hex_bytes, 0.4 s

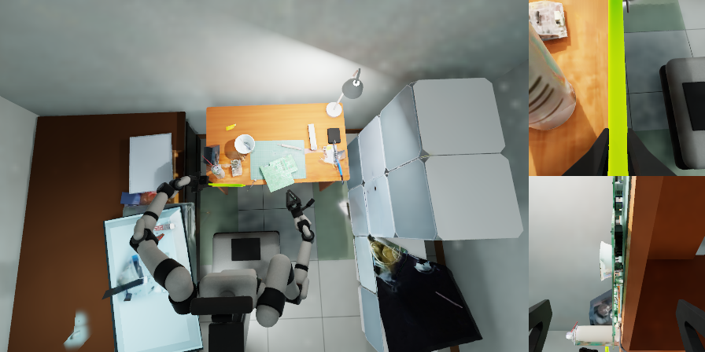R 130 1453 192, -37 0 93, 1 100 0, 89. L -284 1426 234, 73 68 -3, -4 0 -100, 13. Camera 1465, 0 98 19, 100 0 0

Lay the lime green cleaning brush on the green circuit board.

80080080080080080000282381D7ED800800800FC9
